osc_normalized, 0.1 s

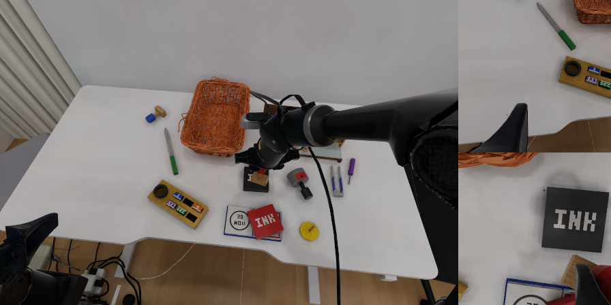R 325 -84 147, 25 7 -97, 19 -98 -3, 25. L 89 283 338, 74 -10 -66, -11 -99 3, 100. Camera -1 -35 681, 55 6 -83, 10 -99 0

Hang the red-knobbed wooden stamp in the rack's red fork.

[0.063, -0.131, 0.002, -0.047, -0.014, -0.229, 0.74, 0.000, 0.000, 0.000, 0.000, 0.000, 0.000, -1.00]
